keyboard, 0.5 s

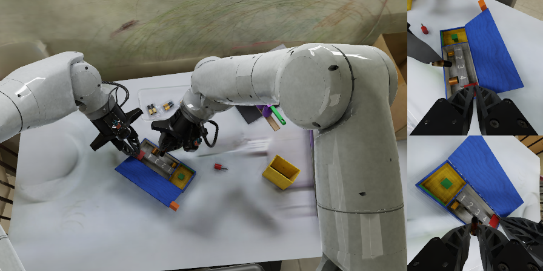R -81 801 266, -47 83 -30, -86 -51 -7, 11. L -163 813 254, 37 84 -40, -74 0 -67, 0. Camera 864, 2 94 35, 100 -2 0

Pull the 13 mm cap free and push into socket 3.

R> a5 f4 s3 x11 L> d1 f19 s1
